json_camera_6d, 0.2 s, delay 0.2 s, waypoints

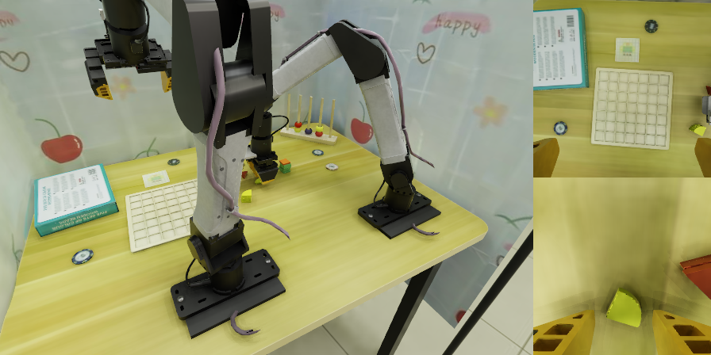R -16 -2 823, -1 83 56, -45 -50 74, 40. L -250 -172 549, -25 51 82, 87 -26 43, 94. Camera 474, 0 -83 -56
{"right": {"position": [-0.016, -0.002, 0.823], "rotation": [-0.892, 0.241, -0.382, -0.452, -0.502, 0.738], "gripper": 0.040}, "left": {"position": [-0.250, -0.172, 0.549], "rotation": [-0.431, -0.819, 0.377, 0.867, -0.261, 0.425], "gripper": 0.094}}

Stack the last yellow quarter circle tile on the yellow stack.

{"right": {"position": [-0.015, 0.004, 0.826], "rotation": [-0.892, 0.252, -0.374, -0.451, -0.494, 0.743], "gripper": 0.020}, "left": {"position": [-0.250, -0.172, 0.549], "rotation": [-0.431, -0.820, 0.377, 0.867, -0.260, 0.425], "gripper": 0.094}}
